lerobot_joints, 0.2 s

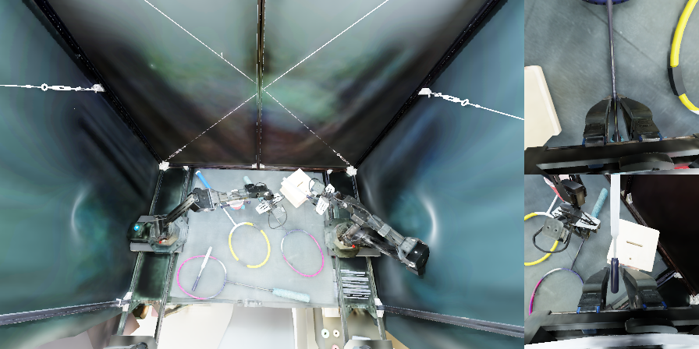R joints -46 -47 55 11 41 -21, 162 -273 195, 37 53 -76, 86 -51 6, 17. L joints 20 47 -27 -18 63 79, 143 -82 13, -22 -21 -95, -61 79 -4, 6. Camera -234 -14 1242, 45 -1 -89, 2 -100 2
{"right_j1.pos": -46.3, "right_j2.pos": -47.0, "right_j3.pos": 55.5, "right_j4.pos": 11.0, "right_j5.pos": 41.5, "right_j6.pos": -21.2, "right_grip.pos": 29, "left_j1.pos": 20.0, "left_j2.pos": 46.8, "left_j3.pos": -26.9, "left_j4.pos": -17.5, "left_j5.pos": 63.0, "left_j6.pos": 79.0, "left_grip.pos": 11}

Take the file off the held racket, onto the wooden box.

{"right_j1.pos": -50.4, "right_j2.pos": -31.4, "right_j3.pos": 49.0, "right_j4.pos": 3.7, "right_j5.pos": 42.0, "right_j6.pos": -7.5, "right_grip.pos": 0, "left_j1.pos": 20.0, "left_j2.pos": 46.8, "left_j3.pos": -26.9, "left_j4.pos": -17.5, "left_j5.pos": 63.0, "left_j6.pos": 79.0, "left_grip.pos": 0}
